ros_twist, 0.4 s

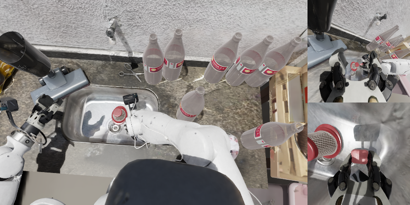R 410 125 -128, 34 15 -93, 41 -91 0, 45. L 357 407 181, 94 -31 -13, -18 -79 58, 69. Camera 180 14 904, 29 4 -96, 15 -99 0

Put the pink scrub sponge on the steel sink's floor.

right_twist: {linear: {x: -0.001, y: 0.000, z: 0.002}, angular: {x: 0.00, y: -0.01, z: 0.00}}
right_gripper: {position: 0.074}
left_twist: {linear: {x: 0.000, y: 0.000, z: 0.000}, angular: {x: 0.00, y: 0.00, z: 0.00}}
left_gripper: {position: 0.070}
